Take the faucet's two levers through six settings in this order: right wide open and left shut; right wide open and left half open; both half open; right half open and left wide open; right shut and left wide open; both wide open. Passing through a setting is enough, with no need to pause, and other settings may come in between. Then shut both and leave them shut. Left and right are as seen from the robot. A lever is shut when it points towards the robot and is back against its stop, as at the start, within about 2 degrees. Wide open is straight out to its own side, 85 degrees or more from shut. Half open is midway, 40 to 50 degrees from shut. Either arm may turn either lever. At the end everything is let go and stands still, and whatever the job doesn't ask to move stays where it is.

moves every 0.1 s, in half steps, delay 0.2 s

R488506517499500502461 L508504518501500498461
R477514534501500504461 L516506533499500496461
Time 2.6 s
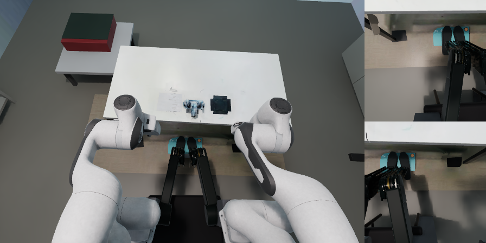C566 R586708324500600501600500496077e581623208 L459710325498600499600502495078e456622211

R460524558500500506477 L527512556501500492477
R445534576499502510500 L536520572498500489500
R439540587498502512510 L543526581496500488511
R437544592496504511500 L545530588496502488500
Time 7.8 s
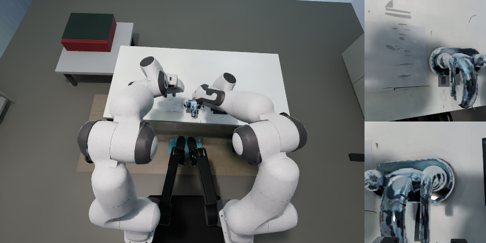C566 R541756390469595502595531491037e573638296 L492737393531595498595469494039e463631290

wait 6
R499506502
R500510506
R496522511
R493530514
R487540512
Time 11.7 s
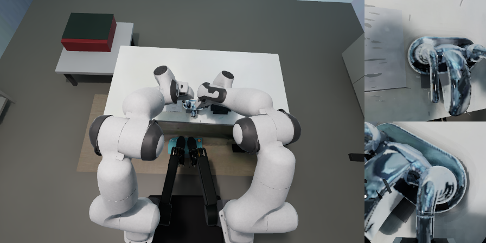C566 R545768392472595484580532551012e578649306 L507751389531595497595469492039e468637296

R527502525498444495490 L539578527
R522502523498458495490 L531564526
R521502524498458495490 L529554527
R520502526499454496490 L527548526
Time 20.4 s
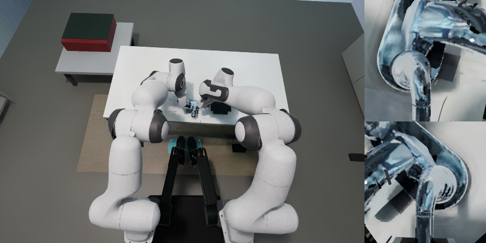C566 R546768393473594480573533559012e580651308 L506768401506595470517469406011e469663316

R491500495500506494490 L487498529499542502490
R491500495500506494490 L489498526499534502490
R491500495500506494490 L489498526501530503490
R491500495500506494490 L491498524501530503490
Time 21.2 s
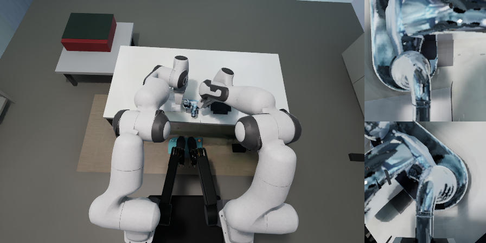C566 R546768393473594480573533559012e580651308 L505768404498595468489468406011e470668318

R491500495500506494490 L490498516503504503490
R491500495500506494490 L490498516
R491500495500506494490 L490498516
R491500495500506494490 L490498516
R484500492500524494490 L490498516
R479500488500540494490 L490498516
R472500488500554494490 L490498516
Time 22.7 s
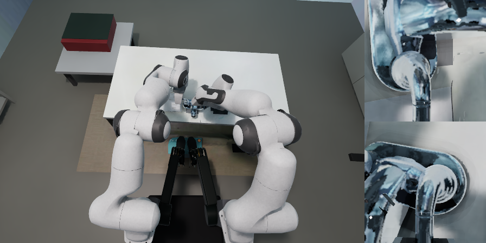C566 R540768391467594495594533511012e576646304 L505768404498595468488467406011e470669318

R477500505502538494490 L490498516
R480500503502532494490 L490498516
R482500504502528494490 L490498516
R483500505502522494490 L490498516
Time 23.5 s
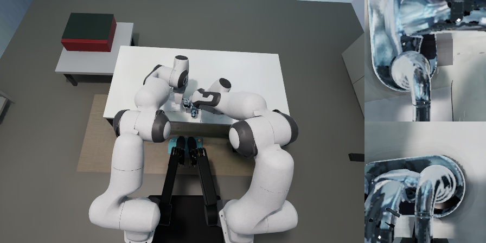C566 R538768391468595503594532489012e573645303 L505768404498595468488467406011e470669318

R504500501501488498490 L490498516
R515500501501472498490 L490498516
R525500501499458497490 L490498516
R532500501497450497490 L490498516
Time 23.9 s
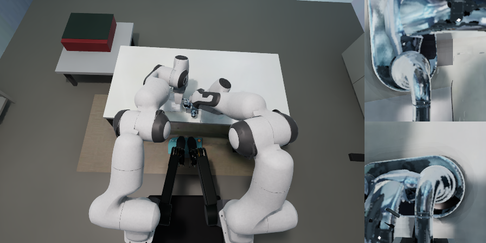C566 R538768391468595503594532491012e573645303 L505768404498595468488467406011e470669318

R533500503497446497490 L490498516
R532500505497444497490 L490498516
R533500508497442497490 L490498516
R533500510497442497490 L490498516
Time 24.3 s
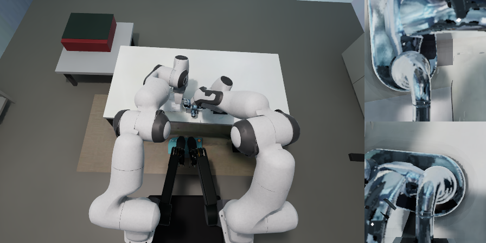C566 R541768391468595496593532516012e575646304 L505768404498595468488467406011e470669318

R532500511497442497490 L490498516
R529500513497444497490 L490498516
R529500515498444495490 L490498516
R527500518498444495490 L490498516
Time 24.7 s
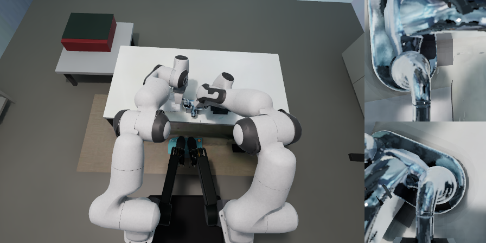C566 R543768392470595489587532539012e577648305 L505768404498595467488467406011e470669318

R527500520498442495490 L490498516
R526500522498442495490 L490498516
R524500523498442495490 L490498516
R523500525498442495490 L490498516
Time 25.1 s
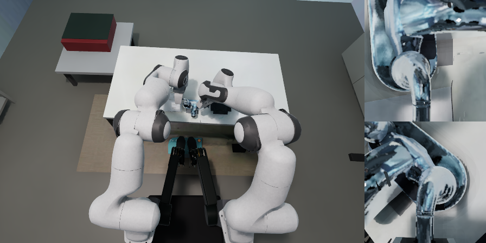C566 R546768393474595482573532561012e579650307 L505768404498595467488467406011e470669318

R520500526498442495490 L490498516
R518500528498442495490 L490498516
R517500529498444493490 L490498516
R515500531498444493490 L490498516
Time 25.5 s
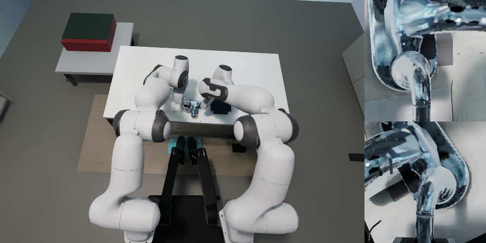C566 R548768395480595475553532579012e580654310 L505768404498595467488467406011e470669318

R513500530498444493490 L490498516
R510500525500458494490 L490498516
R508500526500460494490 L490498516
R505500527500456494490 L490498516
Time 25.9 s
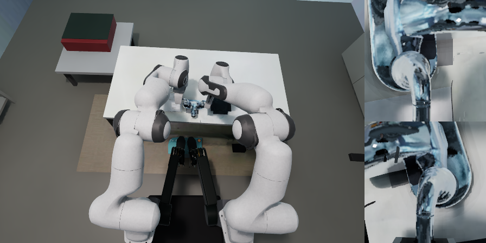C566 R550768398488595471527531591012e579658312 L505768404498595467488467406011e470669318

R505500523498464493490 L490498516
R503500522499468491490 L490498516
R503500522499470491490 L490498516
R501500520501476492490 L490498516
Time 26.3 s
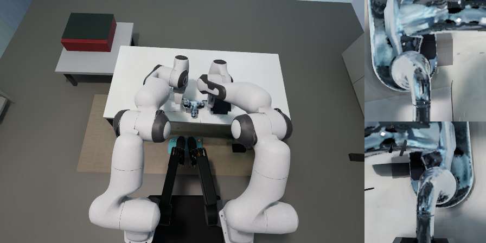C566 R551768400493595469510531594012e579661314 L505768404498595467488467406011e470669318

R501500515501484492490 L490498516
R502500513501492492490 L490498516
R500500511501496492490 L490498516
R500500511501496492490 L490498516
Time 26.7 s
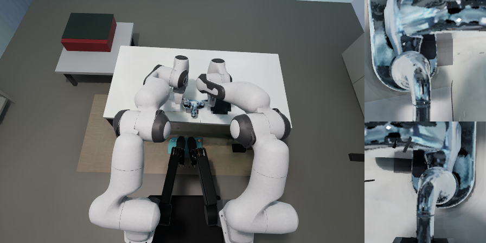C566 R551768401495595469502531595012e579662314 L505768404498595467488467406011e470669318

R500500511501498492490 L490498516
R500500511499498491490 L490498516
R500500511499498491490 L490498516
R500500500499514491490 L490498516
R498500487499532491490 L491498514
R495500477499548491490 L491498514
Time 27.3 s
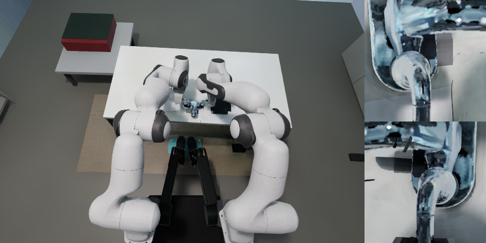C566 R551768401495595469502531595012e579662314 L505768404498595467488467406011e470669318

R491500467501560492490 L491498514
R489500466503564492490 L491498514
R486500467503566492490 L491498514
R484500469501566492490 L491498514
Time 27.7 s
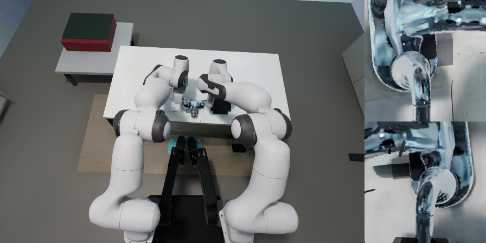C566 R550768399489594469523533592012e580660313 L505768404498595467488467406011e470669318

R481500470501566492490 L491498514
R478500471501566492490 L491498514
R476500472501566492490 L491498514
R475500474501566492490 L491498514
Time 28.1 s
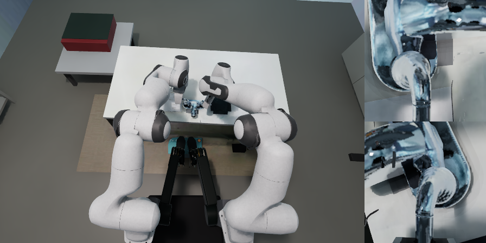C566 R549768396481594473549533581012e581655311 L505768404498595467488467406011e470669318

R472500477500566494490 L491498514
R471500479500566494490 L491498514
R471500481500566494490 L491498514
R469500485501564492490 L491498514
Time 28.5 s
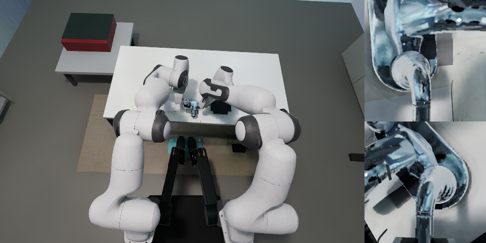C566 R546768394474594479571534562012e580652308 L505768404498595467488467406011e470669318

R469500487501564492490 L491498514
R468500489501564492490 L491498514
R467500492503564492490 L491498514
R468500495502564494490 L491498514
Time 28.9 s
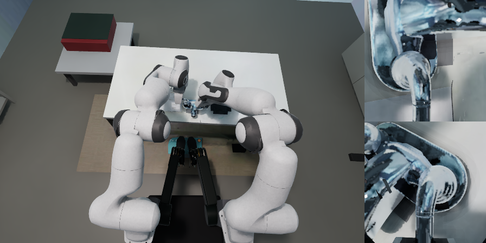C566 R544768392470594485585534541012e579649306 L505768404498595467488467406011e470669318

R467500497502564494490 L491498514
R468500499502558494490 L491498514
R472500501500550494490 L491498514
R476500502500542494490 L491498514
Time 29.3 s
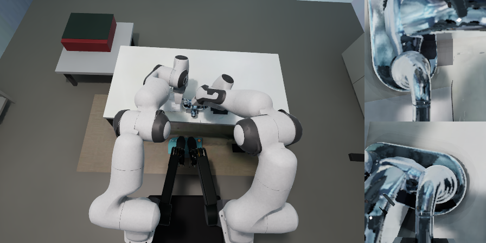C566 R540768391467594494593533514012e577646304 L505768404498595467488467406011e470669318

R478500503502536494490 L491498514
R480500503502530494490 L493498502503486503490
R482500504502526494490 L493500489503470503490
R484500503502522494490 L498500476503452503490
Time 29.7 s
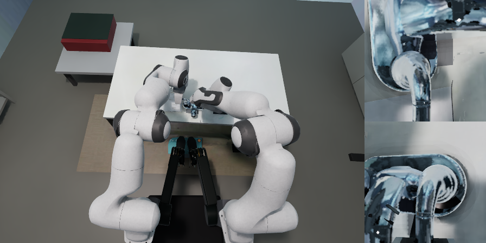C566 R538768391467594501594533493012e575645303 L505768404498595467488467406011e470668318

R486500504502520494490 L503500467504442501490
R489498502501516496520 L506500466506436502490
R493498502501512498520 L508500467506434502490
R500484500501506498519 L512500466506434502490
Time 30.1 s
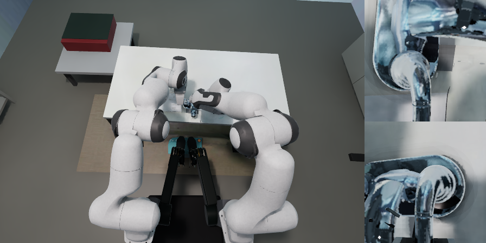C566 R538768391468595503594532489012e573645303 L506768402504594467509467406012e469666317

R512470496499498497500 L514500467506434502490
R536452494499496497540 L515500469506440502490
R560436492499492497540 L516500472506444502490
R577426485497490497533 L516500474504450501490
